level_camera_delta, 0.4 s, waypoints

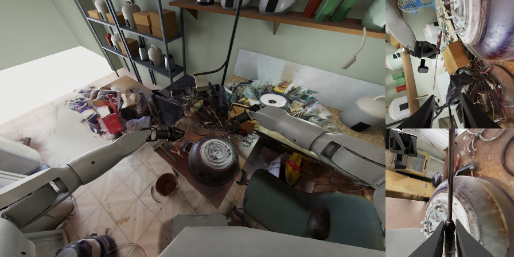R 202 621 467, -84 50 -21, 31 76 57, 14. L -64 609 409, 96 23 18, -26 96 15, 33. Base. Head 0 54. Camera 837, 0 80 59, 100 1 0

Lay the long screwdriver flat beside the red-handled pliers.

R451477509491505520486 L514490506511505490502 B500500500
